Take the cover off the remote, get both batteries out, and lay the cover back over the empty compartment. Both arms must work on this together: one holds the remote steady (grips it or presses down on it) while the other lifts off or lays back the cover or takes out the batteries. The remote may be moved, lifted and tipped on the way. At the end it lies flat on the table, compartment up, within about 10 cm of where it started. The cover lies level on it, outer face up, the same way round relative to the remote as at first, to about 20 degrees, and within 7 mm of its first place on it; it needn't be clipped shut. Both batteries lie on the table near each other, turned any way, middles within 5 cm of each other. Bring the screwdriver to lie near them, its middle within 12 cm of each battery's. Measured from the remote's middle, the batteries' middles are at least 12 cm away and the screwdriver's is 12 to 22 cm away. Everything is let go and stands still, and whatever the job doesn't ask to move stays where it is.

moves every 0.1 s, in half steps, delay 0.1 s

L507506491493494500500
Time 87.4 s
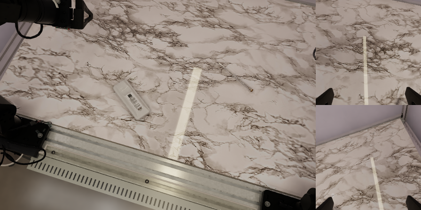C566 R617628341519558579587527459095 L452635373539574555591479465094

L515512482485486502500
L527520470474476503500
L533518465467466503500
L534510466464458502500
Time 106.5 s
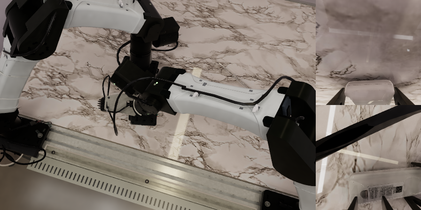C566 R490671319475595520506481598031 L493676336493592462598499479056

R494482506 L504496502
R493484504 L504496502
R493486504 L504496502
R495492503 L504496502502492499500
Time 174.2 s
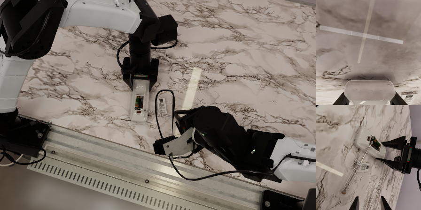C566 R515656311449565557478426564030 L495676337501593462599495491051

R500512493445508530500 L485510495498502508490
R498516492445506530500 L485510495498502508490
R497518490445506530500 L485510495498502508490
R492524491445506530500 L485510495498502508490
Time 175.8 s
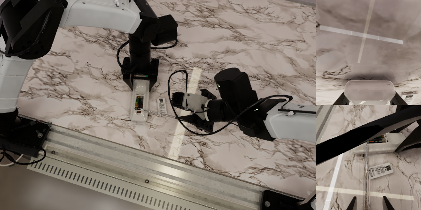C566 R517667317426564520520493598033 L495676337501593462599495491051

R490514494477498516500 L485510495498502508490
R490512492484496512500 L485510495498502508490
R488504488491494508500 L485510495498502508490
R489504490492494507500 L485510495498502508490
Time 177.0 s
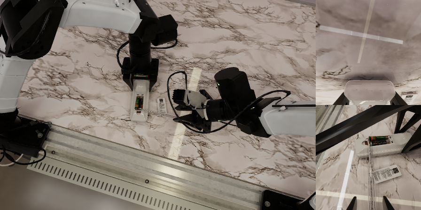C566 R516669316421560513519505598033 L495676337501593462599495491051

L485510495498502508490
R498508504 L485510495498502508490
R493516504 L485510495498502508490
R489528504502498499500 L485510495498502508490
R485534506 L485510495498502508490
R484530505 L485510495498502508490
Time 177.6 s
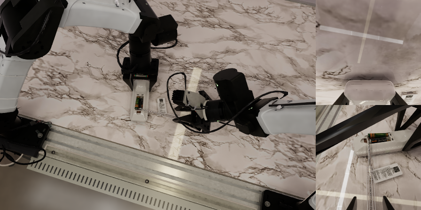C566 R516673317421560512520506598033 L495676337501593462599495491051

R485520506503496501500 L485510495498502508490
R487514505 L485510495498502508490
R489512504 L485510495498502508490
R490512499 L485510495498502508490
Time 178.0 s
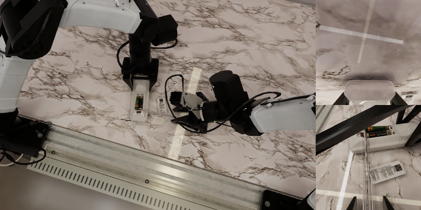C566 R515676318421560512519506598033 L495676337501593462599495491051

R494512497 L485510495498502508490
R494508497 L485510495498502508490
R496508493 L485510495498502508490
R498508492 L485510495498502508490
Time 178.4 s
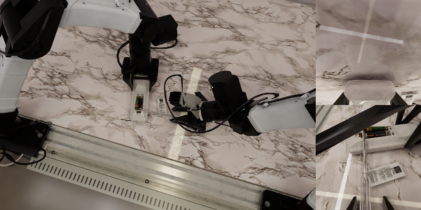C566 R514677319420559513519505598033 L495676337501593462599495491051

R498508492 L485510495498502508490
R498508492501498497466 L485510495498502508490
R498508492501498497466 L485510495498502508490
R498508492501498497483 L485510495498502508490
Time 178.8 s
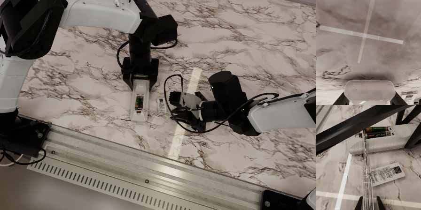C566 R514677318420559512518504598014 L495676337501593462599495491051

R500508496501500497487 L485510495498502508490
R501508497501502497487 L485510495498502508490
R501506497499502498487 L485510495498502508490
R507504496 L485510495498502508490
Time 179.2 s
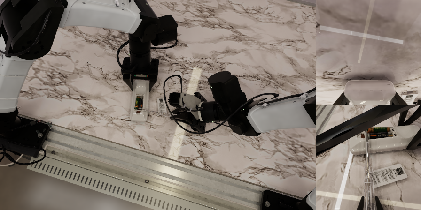C566 R513676318420559512518504598013 L495675337501593462599495490051

R513502495 L485510495498500508490
R520500495 L485510495498500508490
R528496493 L485510495498500508490
R536484490499502494490 L485510495498500508490
R543474486497502490490 L485510495498500508490
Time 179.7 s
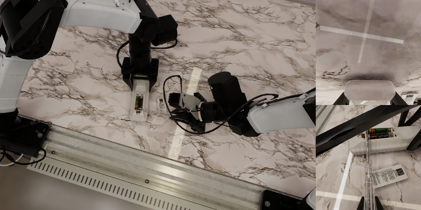C566 R514676317420559512517503598013 L495675337501593462599495490051

R547464489496502489490 L485510495498500508490
R545456494496502489490 L485510495498500508490
R535468493495502491490 L485510495498500508490
R525480495496500493490 L485510495498500508490
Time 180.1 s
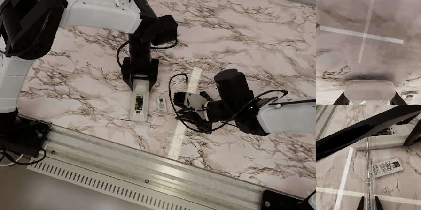C566 R519672316423563512518504598013 L495675337501593462599495490051

R516486500 L485510495498500508490
R512484505 L485510495498500508490
R508480509 L485510495498500508490
R506476510 L485510495498500508490
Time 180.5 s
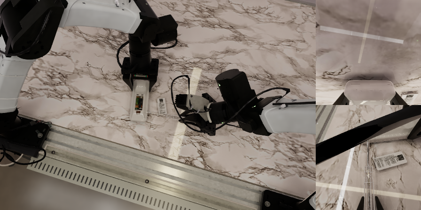C566 R520674314425566509517506598013 L495675337501593462599495490051

R504476511505502504490 L485510495498500508490
R501476509505502504490 L485510495498500508490
R497484506 L485510495498500508490
R497496502 L485510495498500508490
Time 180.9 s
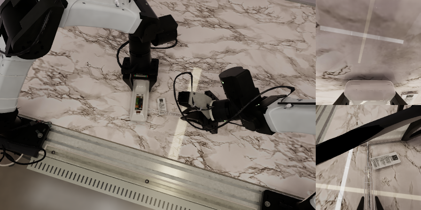C566 R521670316424564512518504598013 L495675337501593462599495490051

L485510495498500508490
L485510495498500508490
R499504498 L485510495498500508490
R499504498 L485510495498500508490
R499504498 L485510495498500508490
L485510495498500508490
L485510495498500508490
L485510495498500508490
L485510495498500508490
L485510495498500508490
R514504515497496499490 L487510494498500508490
R527504535498494497490 L485510495498500508490
R543504558497490495490 L485510495498500508490
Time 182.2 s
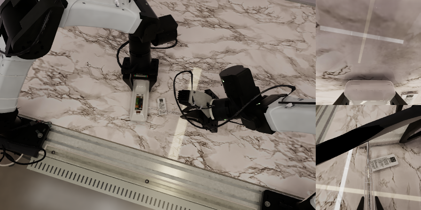C566 R522670319424564512518504598013 L495675337501593462599495490051

R553504564498486492490 L485510495498500508490
R547508544495484491490 L485510495498500508490
R550512533492480491490 L485510495498500508490
R549516529489478490490 L485510495498500508490
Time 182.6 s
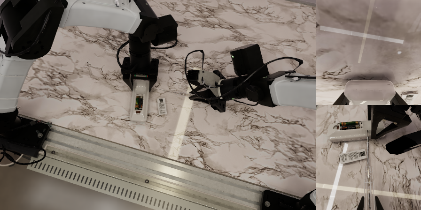C566 R529669332426566512517501599013 L495675337501593462599495490051

R547514526490480492490 L485510495498500508490
R546514524490482492490 L485510495498500508490
R541514511490482494490 L485510495498500508490
R536514509490482494490 L485510495498500508490
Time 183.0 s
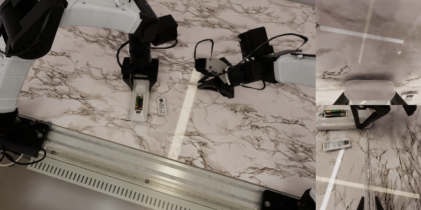C566 R535670341428569508511500599013 L495675337501593462599495490051

R530514503489486497490 L485510495498500508490
R521520492489488497490 L485510495498500508490
R512524481490490499490 L485510495498500508490
R507528480491492501490 L485510495498500508490
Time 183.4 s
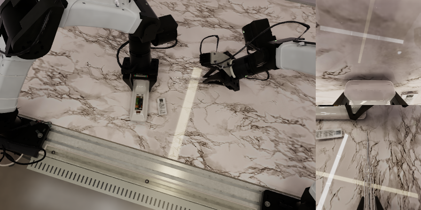C566 R539672345430571505507501600013 L495675337501593462599495490051

R506524483491494501490 L485510495498500508490
R505522485492496502490 L485510495498500508490
R505522488492496502490 L487510494498500508490
R503518489495496503490 L485510495498500508490
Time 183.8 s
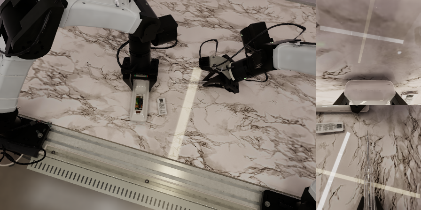C566 R539675344430572502506502600013 L495675337501593462599495490051

R503516489495496503490 L485510495498500508490
R501512490 L485510495498500508490
R501510490 L485510495498500508490
R503508489496498505490 L485510495498500508490
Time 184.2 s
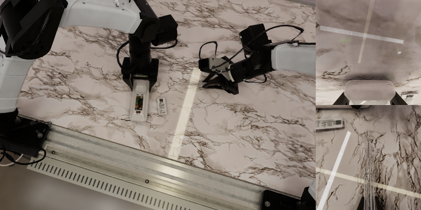C566 R540677344430572502506503600013 L495675337501593462599495490051

R503508489496498505517 L485510495498500508490
R502506487495498503517 L485510495498500508490
R504506486495498503516 L485510495498500508490
R503508485492498502500 L485510495498500508490
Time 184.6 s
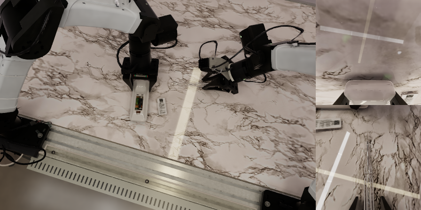C566 R539677344430571503505502600029 L495675337501593462599495490051

R503508485492498502500 L485510495498500508490
R503508485494498501500 L487510494498500508490
R504508486 L485510495498500508490
R503504489 L485510495498500508490
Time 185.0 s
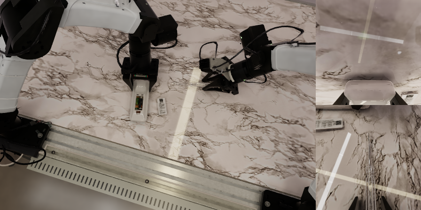C566 R539677344429570501505503600029 L495675337501593462599495490051

R503504489 L485510495498500508490
R502504492 L485510495498500508490
R501504495 L485510495498500508490
R501504495 L485510495498500508490
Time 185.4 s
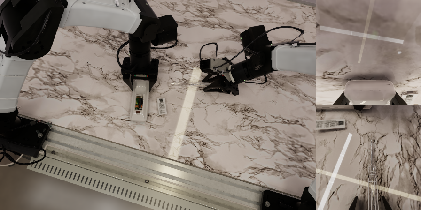C566 R539677343428570500504504600029 L495675337501593462599495490051

R502504496 L485510495498500508490
R502504496 L485510495498500508490
R502504496 L485510495498500508490
R502504496 L487510494498500508490
R502504496 L485510495498500508490
R502504496 L485510495498500508490
R502504496 L485510495498500508490
R503504498 L485510495498500508490
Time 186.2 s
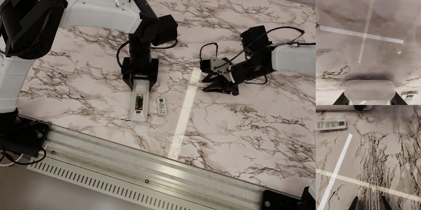C566 R539677343428569500504504600029 L495675337501593462599495490051

R502504499 L485510495498500508490
L485510495498500508490
L485510495498500508490
R503504501 L485510495498500508490
R503498501 L492502498498500508490
R503492501 L498494501498500508490
R503480501 L498494501498500508490
R503468501 L498494501500500507490
